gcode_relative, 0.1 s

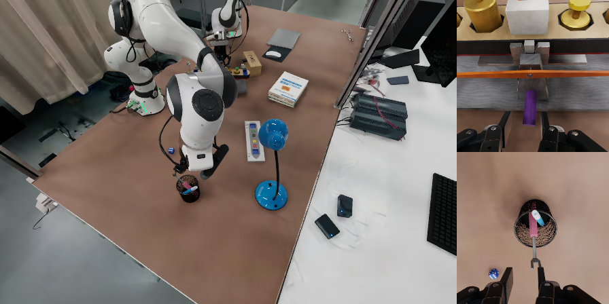R 536 -879 235, -35 0 -94, 1 -100 0, 33. L 228 -95 64, 34 -54 -77, -86 -51 -1, 38. Camera 856 -1152 849, -28 52 -81, 88 47 -1

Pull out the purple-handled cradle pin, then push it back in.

T1 G91 G1 X0.0 Y0.0 Z0.0 A0.0 B0.0 C0.0 S32.4
T2 G91 G1 X1.2 Y-2.2 Z-3.0 A0.0 B0.0 C0.0 S38.0
